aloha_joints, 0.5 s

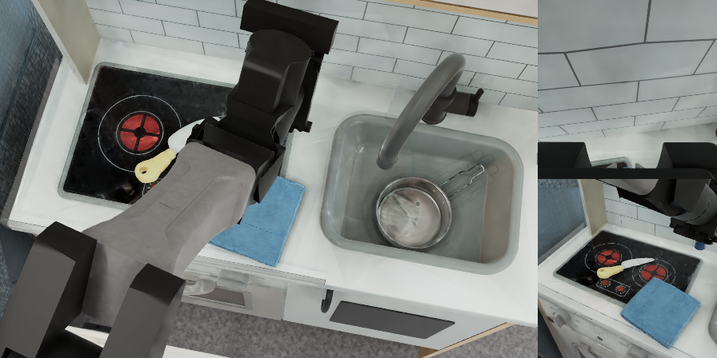R joints -14 105 60 11 -5 -4, 469 -103 143, 82 -11 -56, -13 -99 0, 18. Camera 92 -148 905, 32 6 -95, 18 -98 0
[-0.242, 1.837, 1.043, 0.192, -0.087, -0.062, 0.25]

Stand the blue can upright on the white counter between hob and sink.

[-0.328, 1.944, 1.069, 0.227, -0.131, -0.094, 0.18]
